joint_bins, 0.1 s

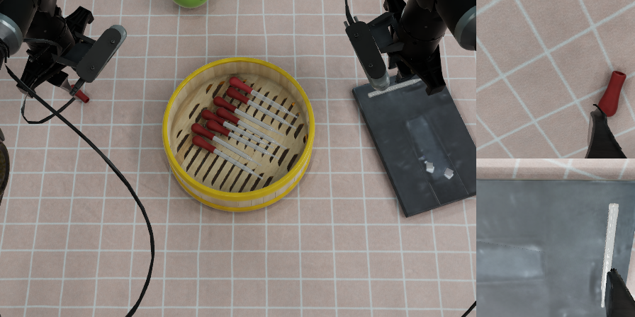R joints 10 117 -94 0 71 -97, 406 -219 76, 2 0 -100, 95 30 2, 18. L joints -5 122 -99 0 72 117, 424 258 56, -1 1 -100, -85 53 1, 28. Camera -14 6 865, 35 1 -94, -3 -100 -2

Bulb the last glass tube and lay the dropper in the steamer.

128 128 128 128 128 128 48 128 128 128 128 128 128 74
